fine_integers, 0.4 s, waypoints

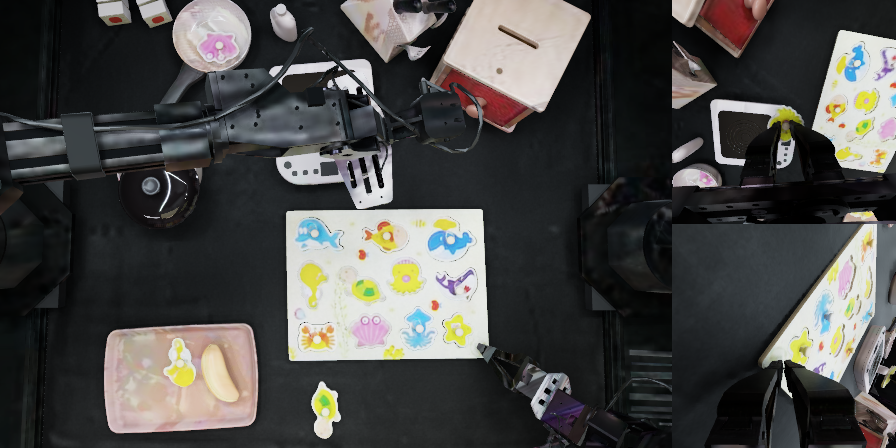R -153 -228 24, 39 63 -67, 36 57 74, 0. L 123 -56 94, 11 -28 -95, -97 -23 -4, 10. Camera -12 3 677, 7 -2 -100, 1 -100 2
-15256,-22846,2377,7454,25872,11443,0,12342,-5560,9445,23184,-18452,3894,981

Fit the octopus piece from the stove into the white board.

-14946,-23346,1598,7509,25878,10996,0,619,-9408,8606,16305,-23706,765,0
